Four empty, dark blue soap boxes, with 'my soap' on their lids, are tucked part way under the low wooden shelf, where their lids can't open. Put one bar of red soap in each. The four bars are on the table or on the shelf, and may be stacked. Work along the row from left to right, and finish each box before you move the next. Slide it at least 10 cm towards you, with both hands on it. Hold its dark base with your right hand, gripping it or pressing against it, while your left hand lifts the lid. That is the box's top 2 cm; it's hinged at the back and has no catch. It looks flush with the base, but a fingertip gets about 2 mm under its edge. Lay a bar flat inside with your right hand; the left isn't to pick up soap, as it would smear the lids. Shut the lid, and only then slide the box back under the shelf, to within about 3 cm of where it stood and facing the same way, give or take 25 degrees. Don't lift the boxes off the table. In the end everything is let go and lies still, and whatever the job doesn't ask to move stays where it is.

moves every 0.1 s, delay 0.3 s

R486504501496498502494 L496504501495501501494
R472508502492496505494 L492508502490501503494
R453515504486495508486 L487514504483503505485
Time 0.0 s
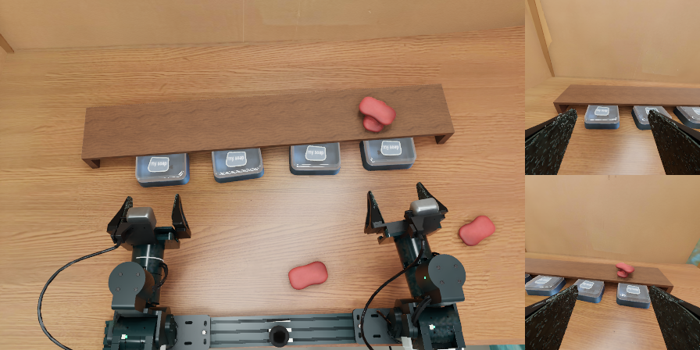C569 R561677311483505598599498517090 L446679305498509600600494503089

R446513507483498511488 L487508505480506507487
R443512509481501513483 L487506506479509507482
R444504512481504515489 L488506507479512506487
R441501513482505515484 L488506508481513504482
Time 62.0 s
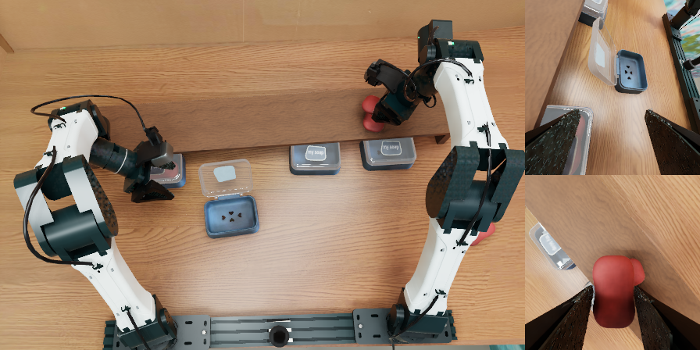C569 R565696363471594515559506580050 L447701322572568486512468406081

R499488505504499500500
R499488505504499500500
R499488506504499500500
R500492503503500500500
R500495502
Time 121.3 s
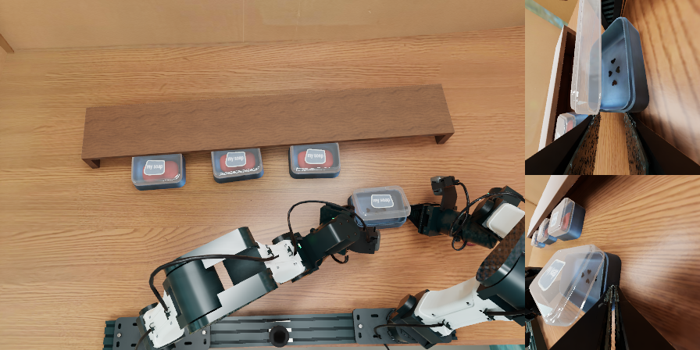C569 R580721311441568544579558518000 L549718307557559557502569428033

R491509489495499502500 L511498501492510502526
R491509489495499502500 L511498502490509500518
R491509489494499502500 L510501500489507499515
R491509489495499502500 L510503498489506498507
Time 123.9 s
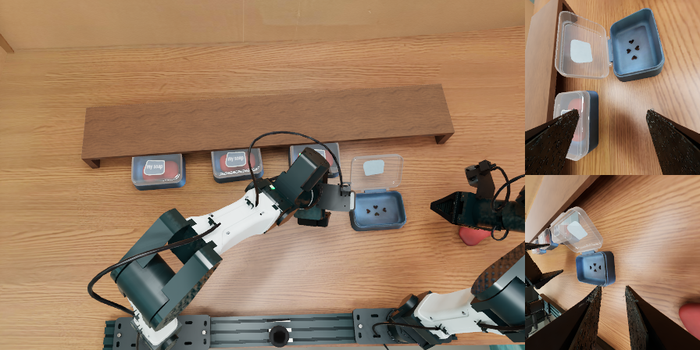C569 R593705307451581531584554492031 L535706317559577525499532405084

R545486486481549472516 L500489515465495490500
R548488486486550470523 L500489513470496491500
R548491484490550470516 L500490512475497492500
R542507481492538477508 L500493506485498494500
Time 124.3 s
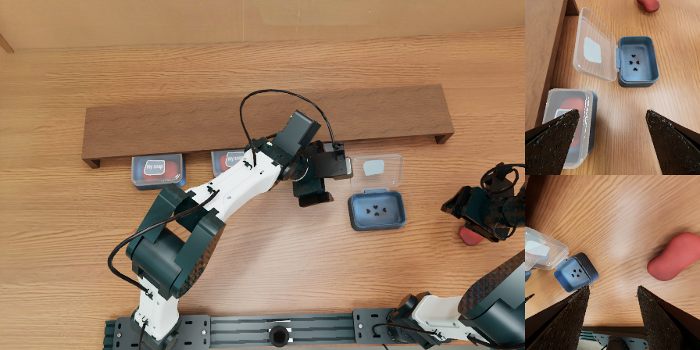C569 R602704303478596519580528448063 L535703322564576499505494400082

R537521479494526485500 L499495504493499496500
R526517483495515490500 L497497502496499499500
R517509486495509494500 L496499504
R512501491496506495500 L495501505
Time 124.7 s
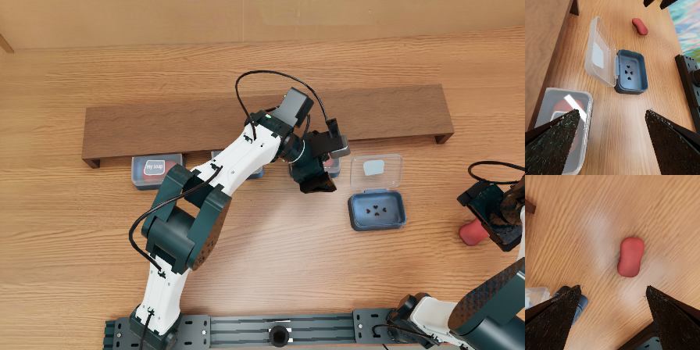C569 R614705302508599514557507418082 L535701326570569483506470405081

R512499494498505494500 L494504504
R512499494498505495500 L495504504
R511499494498504495500 L496502503
R509498495498503496500 L498501502
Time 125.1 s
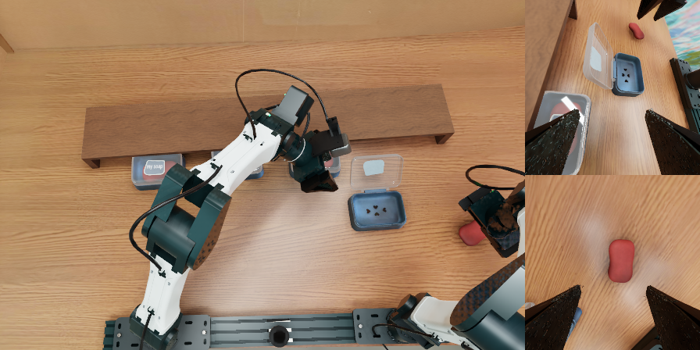C569 R616709299511599511552504415082 L536699326571568481506468405081

R506499497499502497500
R503499499
hold
hold
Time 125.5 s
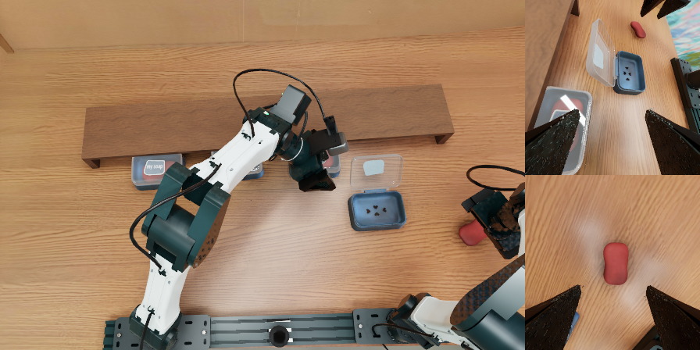C569 R618709298515599509550501413082 L535700326571568481507467406081

hold
hold
R503510499
R507521499500501500500
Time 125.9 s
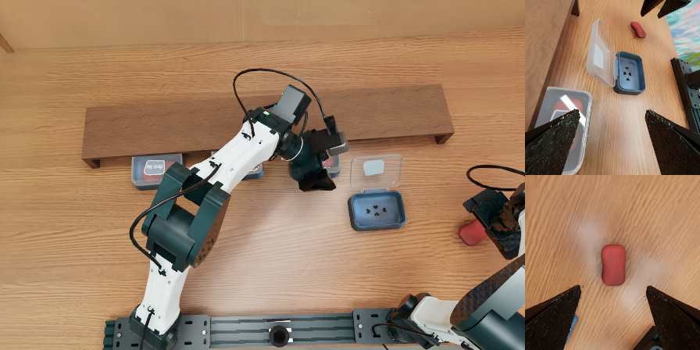C569 R619709298516598508549499413082 L535700326571568481507467406081

R506532498
R503538499498499502500
R502534499498499502500
R502529499498498502500
R502520500498498502495
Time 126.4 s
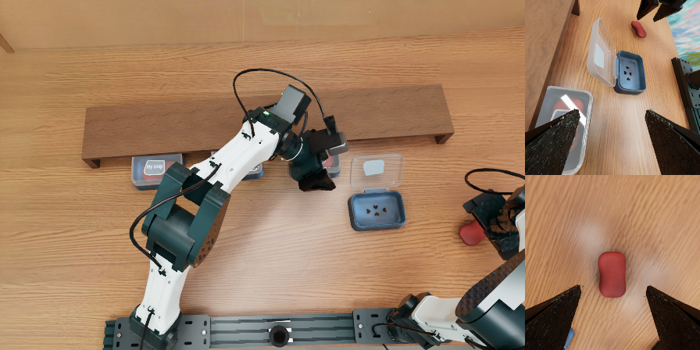C569 R622715299518598510547500412082 L535700326570569482507467406081

R500515500498498502495
R499509500499498502492
R499505500499498501492
R499504499499498501492
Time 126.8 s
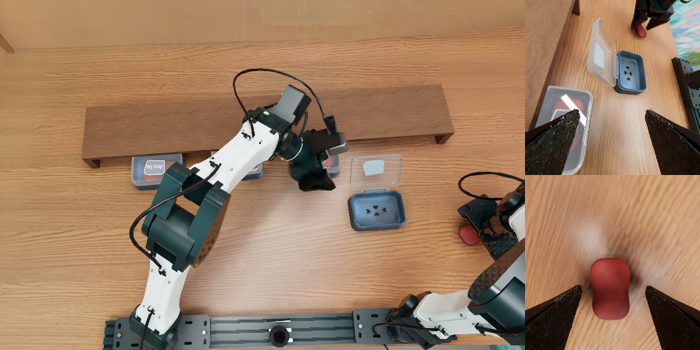C569 R623724299517598509546500411079 L535700326570569482507468406081

R499503500499498501492
R498503499499498501492
R498503499499498501492
R499503500499498501492
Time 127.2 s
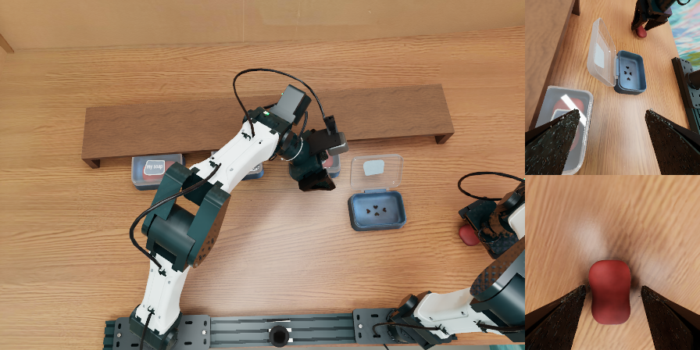C569 R624725299517598509546500411068 L535700326570569482507468406081

R499502500500499501492
R499501500500499501492
R500500500500500501492
R500500500500500500492
